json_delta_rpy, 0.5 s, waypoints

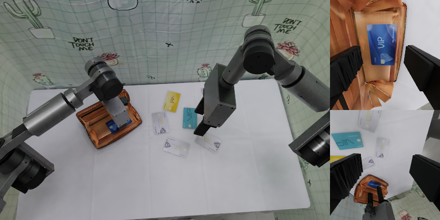R 420 -103 192, -23 28 -93, -94 16 29, 69. L 491 169 73, -5 2 -100, -85 -53 3, 62. Camera 190 14 832, 39 -2 -92, -5 -100 0

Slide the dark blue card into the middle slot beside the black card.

{"right": {"position": {"x": 0.0, "y": 0.1, "z": -0.1}, "grip": 0.97}, "left": {"position": {"x": -0.6, "y": 2.5, "z": -43.7}, "rotation": {"roll": 0.6, "pitch": -0.8, "yaw": -0.2}}}
